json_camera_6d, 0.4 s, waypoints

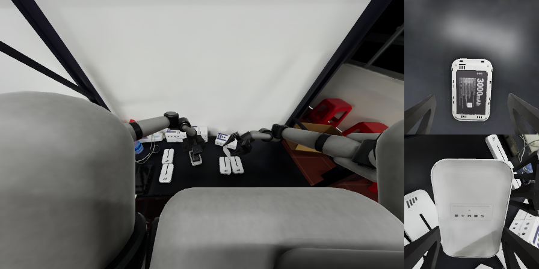R 138 80 593, -78 54 30, -59 -80 -8, 62. L -39 103 638, 10 83 54, -95 25 -20, 77. Base. Camera 608, 0 -70 -72
{"right": {"position": [0.138, 0.080, 0.593], "rotation": [-0.195, 0.244, -0.950, -0.591, -0.802, -0.085], "gripper": 0.062}, "left": {"position": [-0.039, 0.103, 0.638], "rotation": [0.299, 0.493, -0.817, -0.949, 0.247, -0.198], "gripper": 0.077}, "base": [0.000, 0.000, 0.000]}

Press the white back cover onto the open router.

{"right": {"position": [0.085, 0.095, 0.558], "rotation": [-0.130, 0.036, -0.991, -0.316, -0.949, 0.007], "gripper": 0.057}, "left": {"position": [-0.082, 0.125, 0.564], "rotation": [0.343, 0.289, -0.894, -0.811, 0.570, -0.127], "gripper": 0.080}, "base": [0.000, 0.000, 0.000]}
